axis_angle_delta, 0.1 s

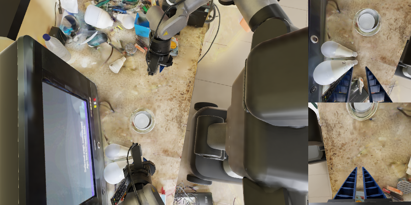R 331 -253 155, -3 27 -96, 98 -16 -8, 12. L 350 180 163, 14 -39 -91, -94 -34 0, 30. Camera 298 119 1049, 3 -23 -97, -99 -15 0

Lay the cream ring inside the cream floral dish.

done
